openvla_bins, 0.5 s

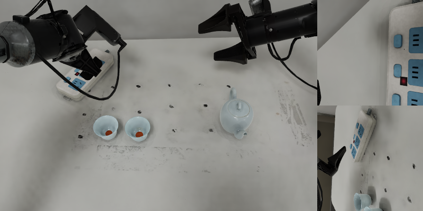R 121 -142 572, -86 12 49, 49 39 78, 100. L -211 -128 610, -27 -9 96, 73 63 26, 99. Camera 533, -1 -58 -82

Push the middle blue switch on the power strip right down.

128 128 128 128 128 128 255 128 128 128 128 128 128 254
